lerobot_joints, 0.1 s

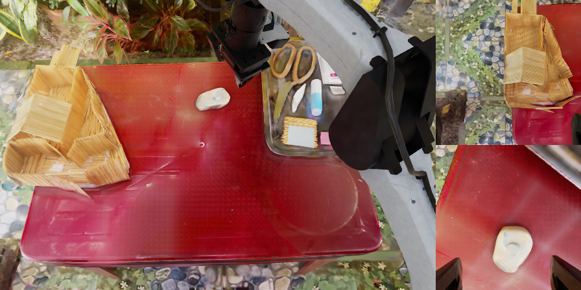R joints 30 150 150 -80 -3 87, 459 -38 84, 12 13 -99, -83 -53 -17, 68. L joints 14 77 98 -83 6 12, 277 360 318, 47 1 -88, 1 -100 -1, 98. Camera 45 1 568, 45 -1 -89, -2 -100 0
{"right_j1.pos": 30.0, "right_j2.pos": 150.1, "right_j3.pos": 149.9, "right_j4.pos": -80.3, "right_j5.pos": -2.7, "right_j6.pos": 87.4, "right_grip.pos": 69, "left_j1.pos": 13.7, "left_j2.pos": 77.3, "left_j3.pos": 98.1, "left_j4.pos": -83.4, "left_j5.pos": 5.5, "left_j6.pos": 11.7, "left_grip.pos": 100}

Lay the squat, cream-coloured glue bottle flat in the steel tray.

{"right_j1.pos": 33.1, "right_j2.pos": 151.2, "right_j3.pos": 149.3, "right_j4.pos": -78.7, "right_j5.pos": -6.0, "right_j6.pos": 106.7, "right_grip.pos": 69, "left_j1.pos": 13.7, "left_j2.pos": 77.3, "left_j3.pos": 98.1, "left_j4.pos": -83.4, "left_j5.pos": 5.5, "left_j6.pos": 11.7, "left_grip.pos": 100}
